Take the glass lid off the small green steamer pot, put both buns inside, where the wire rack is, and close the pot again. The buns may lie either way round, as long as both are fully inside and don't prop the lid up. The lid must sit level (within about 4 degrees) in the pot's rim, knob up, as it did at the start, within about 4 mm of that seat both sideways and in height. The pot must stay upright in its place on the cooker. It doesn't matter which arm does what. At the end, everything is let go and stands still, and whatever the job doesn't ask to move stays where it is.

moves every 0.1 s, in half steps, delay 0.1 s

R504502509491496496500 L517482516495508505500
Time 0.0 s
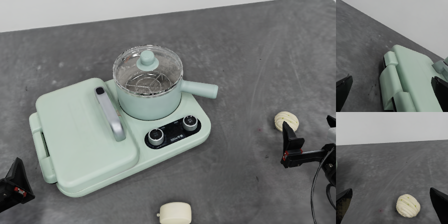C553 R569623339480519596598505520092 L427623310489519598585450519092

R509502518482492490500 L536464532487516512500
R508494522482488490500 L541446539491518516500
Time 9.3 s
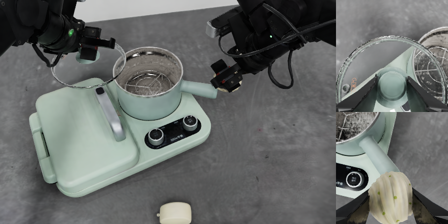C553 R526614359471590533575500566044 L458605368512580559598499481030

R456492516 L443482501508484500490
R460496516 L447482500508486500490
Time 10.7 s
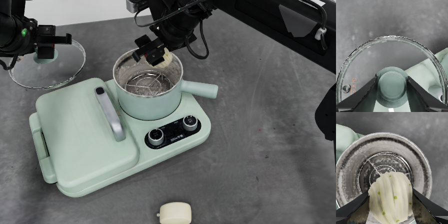C553 R493611371468589533572500569044 L439603367502578562600500497030

R484508509
R486508507
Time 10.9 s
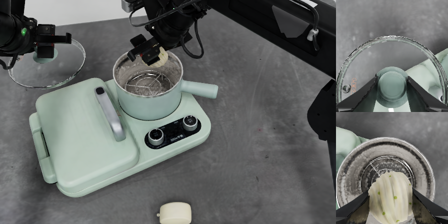C553 R491611372467589533572500570044 L439603367502578563600500497030

R488508508
R489508506498500498490
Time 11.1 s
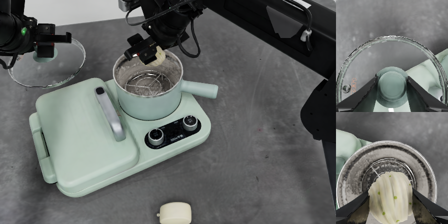C553 R490611372467589533572500570044 L439603367502578563600500497030

R489508506
R493508505
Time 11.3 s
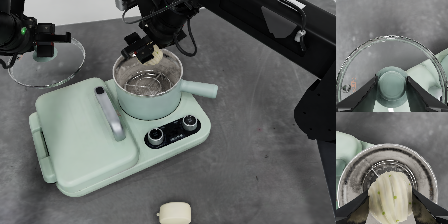C553 R489611373467589533572500570044 L439603367502578563600500497030

R498508502
R500508502
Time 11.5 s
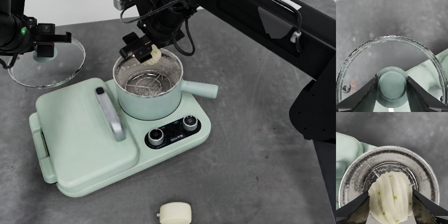C553 R488611373468589533572500570044 L439602367502578563600500497030

R500508502
R500508502
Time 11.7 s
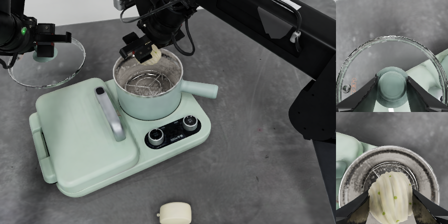C553 R488611373468589533572500570044 L439602367502578563600500497030

R500508502
R500506500
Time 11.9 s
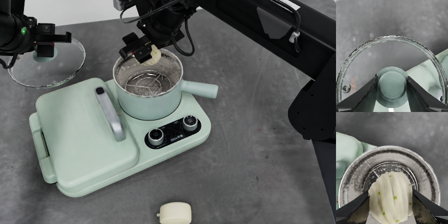C553 R488612373468589532572500570044 L439602367502578563600500497030

hold
hold
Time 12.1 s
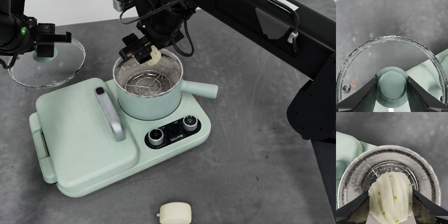C553 R488612373468589533572500570044 L439602367502578563600500497030

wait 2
R490528510
R480552518
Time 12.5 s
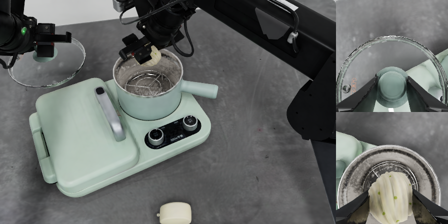C553 R488613373468589533572500570044 L439602367502578563600500497030

R475562523502498500490
R480538516
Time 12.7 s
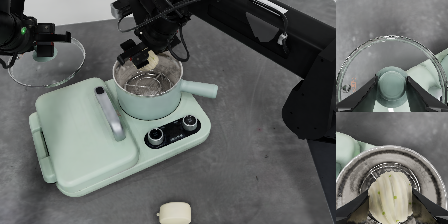C553 R486620375469590532572500570044 L439602367502578563600500497030

R485526513
R487526512
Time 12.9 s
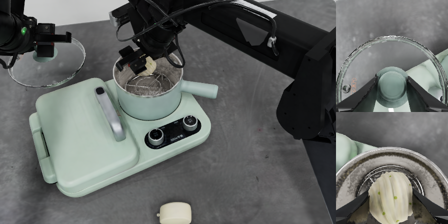C553 R485622376469589532572500570044 L439602367502578563600500497030

R490532510
R490526508
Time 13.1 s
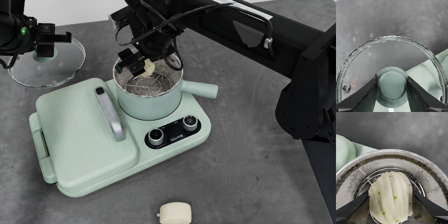C553 R484625377469589533572500570044 L439602367502578563600500497030

R493520507
R493516507
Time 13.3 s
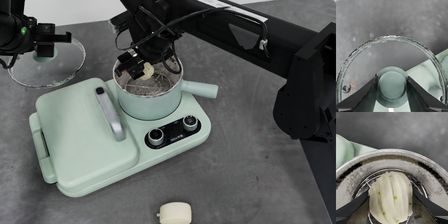C553 R483628377469589533572500570044 L439602367502578563600500497030

R494516507
R495516505
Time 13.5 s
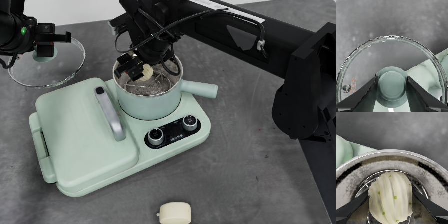C553 R483629378469589533572500570044 L439602367502578563600500497030

R495516505
R495512505
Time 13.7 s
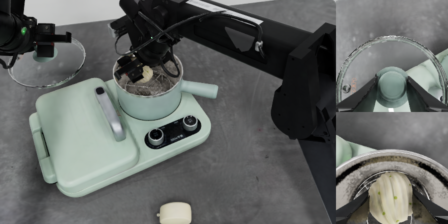C553 R483630378469589533572500570044 L439602367502578563600500497030

R497508505
R497504504
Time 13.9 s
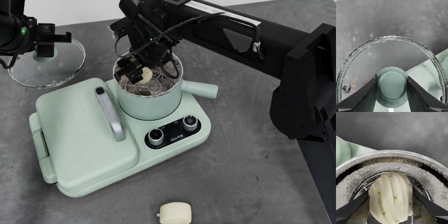C553 R482631378468589533572500570044 L439602367502578563600500497030

hold
hold
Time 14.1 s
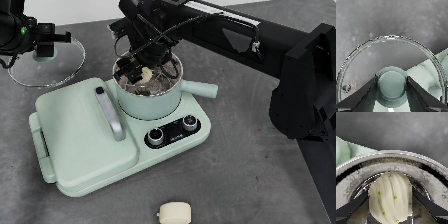C553 R482632378468589533572500570044 L439602367502578563600500497030

R500500502500498500517
R500500502500498500517
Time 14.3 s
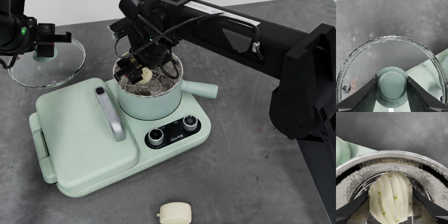C553 R482632378468589533572500570045 L439602367502578563600500497030

R500500502500498500515
hold
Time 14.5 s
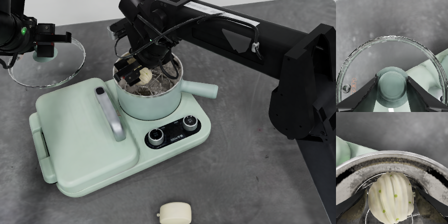C553 R482632378468589533571499570060 L439602367502578563600500497030

hold
hold
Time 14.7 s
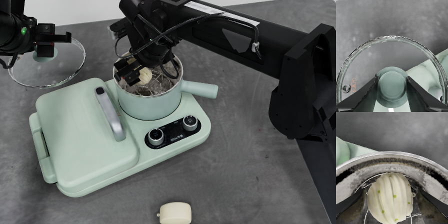C553 R482632378468589533571499570060 L439602367502578563600500497030

hold
R508456489
R518412481502500502500
R529394459503498505500
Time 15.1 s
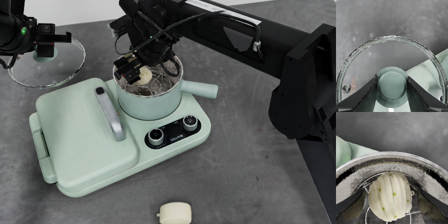C553 R484626377468589533571499570060 L439602367502578563600500497030

R537398440505494505500
R533444425500488500500
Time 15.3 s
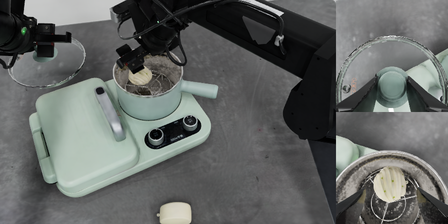C553 R487615373466587535571500571060 L439602367502578563600500497030

R528480422499482496500
R524500421497480495500
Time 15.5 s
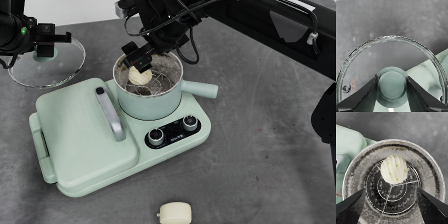C553 R490613365466588532567499574060 L439602367502578563600500497030

R512496449500486498500
R511490453502486500500
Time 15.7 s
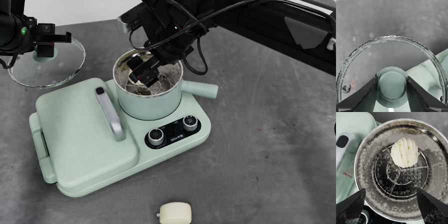C553 R492613359465589529563499578060 L439602367502578563600500497030

R518494440500484498500
R523492425498480498500
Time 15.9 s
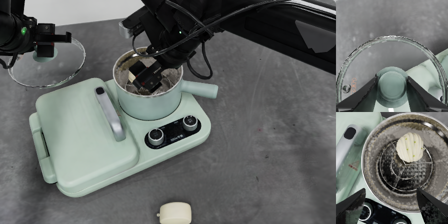C553 R494613355465590527559499580060 L439602367502578563600500497030

R514492450500486500500
R514498450500486500500
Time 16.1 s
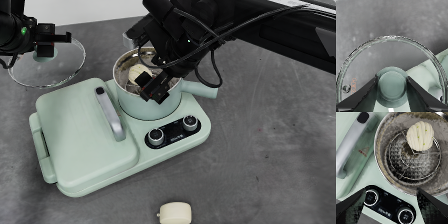C553 R495613350464590525556499583060 L439602367502578563600500497030

R520506441500486498500
R525504427499482496500
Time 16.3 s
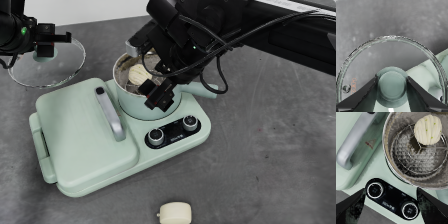C553 R498614343464591523551499586060 L439602367502578563600500497030

R514498452500486498500
R515508454500486498500
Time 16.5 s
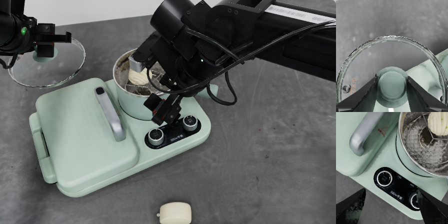C553 R499614338464591520546499589060 L439602367502578563600500497030

R520518441498484498500
R522522429498482498500
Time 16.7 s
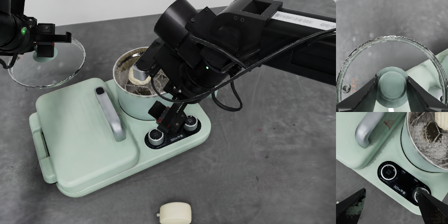C553 R501616335465592519544498590060 L439602367502578563600500497030

R511510453500486500500
R513516458500488500500
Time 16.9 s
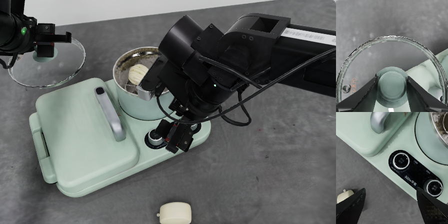C553 R503618328465592516539499592060 L439602367502578563600500497030

R516528450500484500500
R521536437498480498500
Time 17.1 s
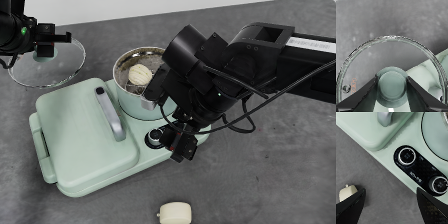C553 R505621323466593514534499594060 L439602367502578563600500497030

R511520457500486502500
R509524463500488502500
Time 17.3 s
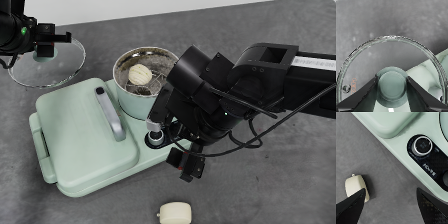C553 R507624318466593511529499596060 L439602367502578563600500497030

R511536457500484500500
R515544448498482498500
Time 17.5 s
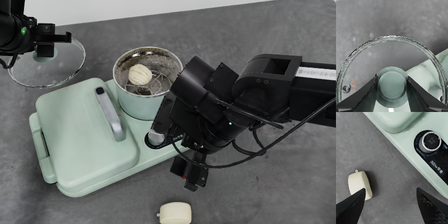C553 R508628315466594509525499597060 L439602367502578563600500497030

R509528463500486500500
R506522473502490502500
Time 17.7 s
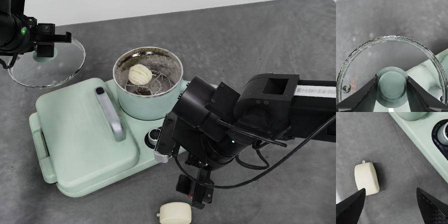C553 R510631311467594507521500598060 L439602367502578563600500497030

R503522474502490502500
R505524475500490502500
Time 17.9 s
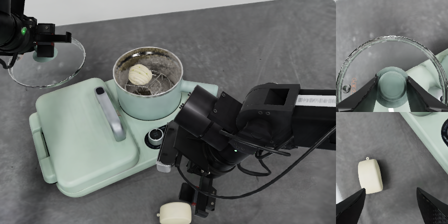C553 R511635308467594506517500599060 L439602367502578563600500497030

R504518480500492502500
R503512484500494502500
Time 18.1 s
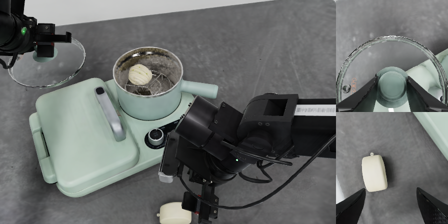C553 R511637307467594505515500599060 L439602367502578563600500497030

R501508486500494502500
R500508488500494502500
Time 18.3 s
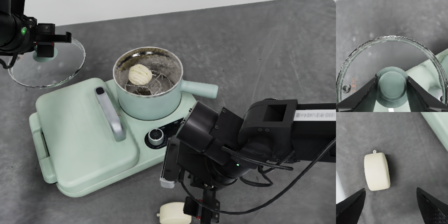C553 R512638306468594505513500599060 L439602367502578563600500497030

R502508488500494502500
R503508486
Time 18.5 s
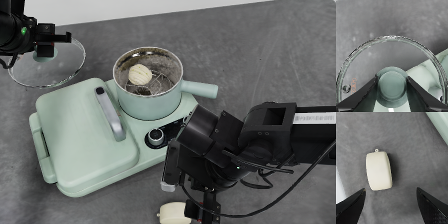C553 R512639305468595504511500599060 L439602367502578563600500497030

R503508486500496502500
R500504490
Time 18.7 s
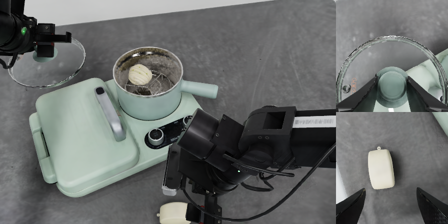C553 R512641303468595503510500599060 L439602367502578563600500497030

R499498496
R498496498
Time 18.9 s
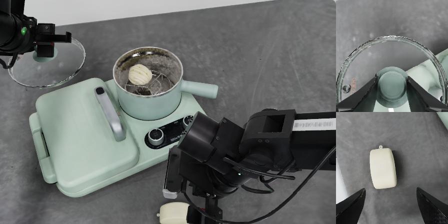C553 R512641303468595503510500599060 L439602367502578563600500497030

R498496498
R498496498
R499496496
hold
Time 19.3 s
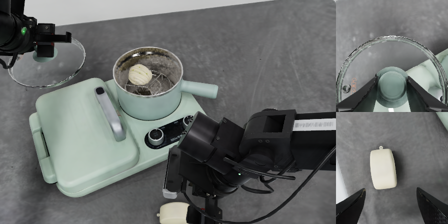C553 R512641303467594503510500600060 L439602367502578563600500497030

hold
hold
